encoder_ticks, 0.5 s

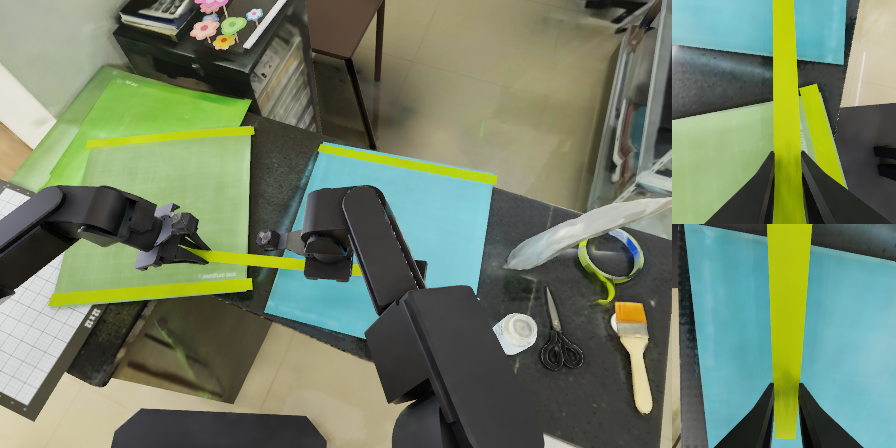R joints -40 52 49 -80 -46 66 72, 393 -344 59, 1 0 -100, 100 -5 1, 18. L joints 40 -3 -51 68 35 -50 -57, 407 -122 54, -4 -61 -79, -100 7 -1, 18. Camera 148 -394 721, 44 7 -90, 5 -100 -5
1591,2640,2608,1133,1521,2804,2872,18,2503,2017,1470,2819,2442,1481,1396,18

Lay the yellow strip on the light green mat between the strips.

1506,2545,2701,1182,1510,2799,2891,13,2467,1928,1512,2892,2472,1502,1378,16
